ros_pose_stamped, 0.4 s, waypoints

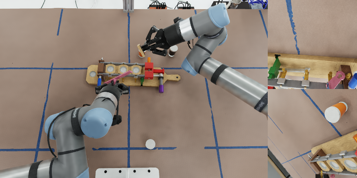R 597 -71 183, -1 79 -61, -64 -47 -61, 7. L 458 53 123, 68 -8 -73, 4 100 -7, 14. Camera 173 -11 813, 35 -2 -94, -2 -100 2
right_pose: {position: {x: 0.5972, y: -0.0710, z: 0.1829}, orientation: {x: -0.844, y: 0.304, z: 0.153, w: 0.415}}
right_gripper: {position: 0.0073}
left_pose: {position: {x: 0.4584, y: 0.0533, z: 0.1232}, orientation: {x: 0.007, y: 0.930, z: -0.040, w: 0.365}}
left_gripper: {position: 0.0142}

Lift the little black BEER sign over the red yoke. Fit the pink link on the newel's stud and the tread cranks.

right_pose: {position: {x: 0.5965, y: -0.0698, z: 0.1835}, orientation: {x: -0.844, y: 0.302, z: 0.154, w: 0.416}}
right_gripper: {position: 0.0000}
left_pose: {position: {x: 0.4642, y: 0.0775, z: 0.1072}, orientation: {x: 0.016, y: 0.929, z: -0.037, w: 0.367}}
left_gripper: {position: 0.0000}
